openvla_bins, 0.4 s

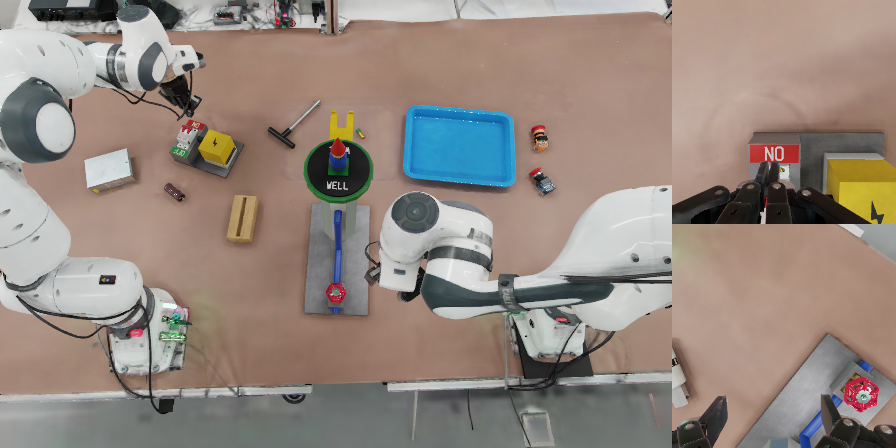R 126 101 946, 1 33 94, -81 56 -19, 76. L -435 -330 1222, 2 37 93, 93 33 -15, 0. Camera 1120, -2 -37 -93

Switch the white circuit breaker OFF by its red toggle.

100 151 140 128 118 98 232 128 128 128 128 128 128 0
